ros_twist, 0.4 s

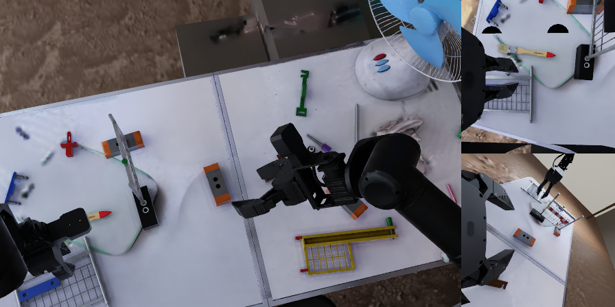R 400 -93 96, 29 63 -72, 56 -72 -41, 107. L 398 323 21, 0 1 -100, -100 -8 0, 30. Camera 150 21 1112, 32 -11 -94, -33 -94 0

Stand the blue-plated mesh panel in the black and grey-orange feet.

right_twist: {linear: {x: 0.000, y: 0.000, z: 0.000}, angular: {x: 0.00, y: 0.00, z: 0.00}}
right_gripper: {position: 0.107}
left_twist: {linear: {x: 0.000, y: 0.000, z: -0.014}, angular: {x: 0.01, y: 0.00, z: -0.02}}
left_gripper: {position: 0.000}
